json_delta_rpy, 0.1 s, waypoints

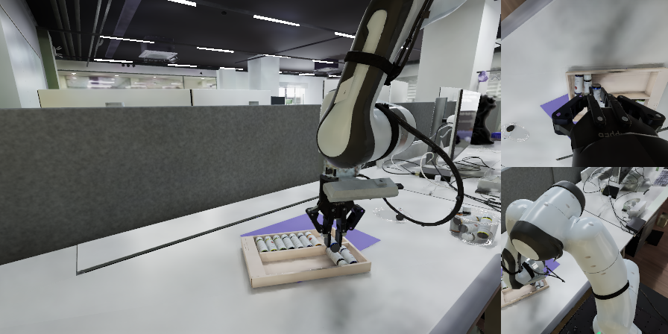R 476 43 72, 3 -2 -100, 49 87 -1, 23. Camera 146 504 383, 80 -55 -23, -57 -82 -3

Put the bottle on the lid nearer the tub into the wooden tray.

{"arm": {"position": {"x": -6.4, "y": 21.2, "z": -9.9}, "rotation": {"roll": 0.1, "pitch": -0.4, "yaw": 2.4}, "grip": 0.00}}
